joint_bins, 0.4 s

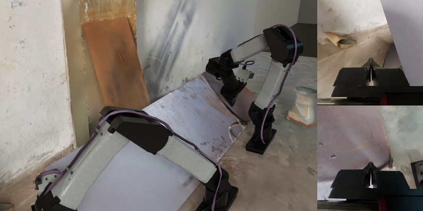R joints -20 74 42 -49 40 89, 181 -383 76, -10 -64 -76, -93 33 -15, 0. L joints 61 136 92 -53 86 97, 343 514 61, 87 -48 -7, -48 -88 2, 0. Camera -260 922 631, 50 -78 -39, -84 -54 -1

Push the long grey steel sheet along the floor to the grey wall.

124 130 129 132 128 125 0 126 122 116 143 128 119 0
